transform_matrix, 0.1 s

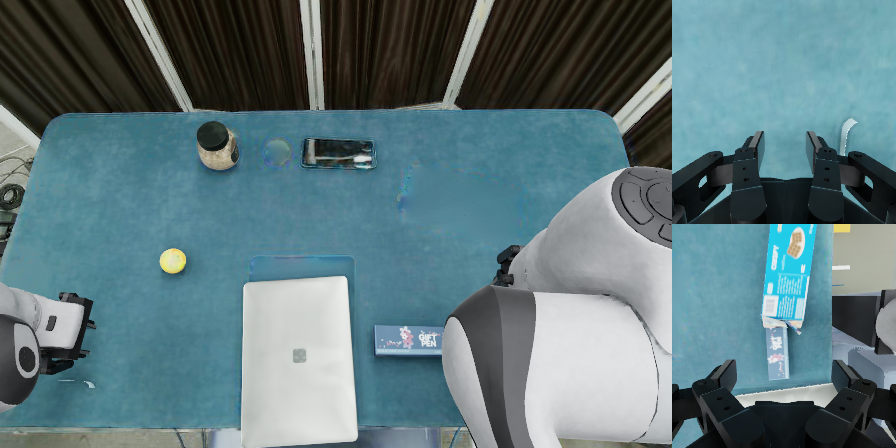R 323 -258 299, -4 -1 -100, -100 2 4, 85. L 301 426 70, 0 0 -100, -100 1 0, 38. Camera 211 -55 876, 38 3 -92, 5 -100 -2
right matrix: -0.018 -0.999 -0.040 0.323 -1.000 0.019 -0.009 -0.258 0.010 0.040 -0.999 0.299; gripper: 0.085
left matrix: -0.012 -1.000 0.004 0.301 -1.000 0.012 0.005 0.426 -0.005 -0.004 -1.000 0.070; gripper: 0.038

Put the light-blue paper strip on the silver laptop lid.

left matrix: -0.012 -1.000 0.005 0.279 -1.000 0.012 0.005 0.438 -0.005 -0.005 -1.000 0.076
